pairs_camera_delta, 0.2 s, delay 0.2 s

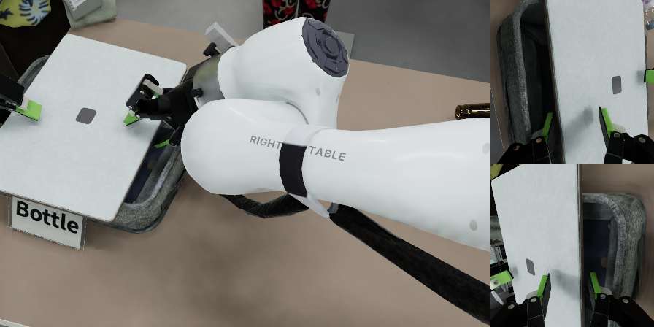R -144 -51 846, -66 18 73, 68 58 46, 51. L -323 -68 847, 62 33 71, 78 -16 -61, 57. Camera 747, 0 -58 -81

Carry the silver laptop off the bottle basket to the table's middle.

R: position x=-1 y=+0 z=+2 rotation rx=+0.1 ry=+0.1 rz=+0.0 grip=-1 | L: position x=+2 y=+1 z=+2 grip=-1
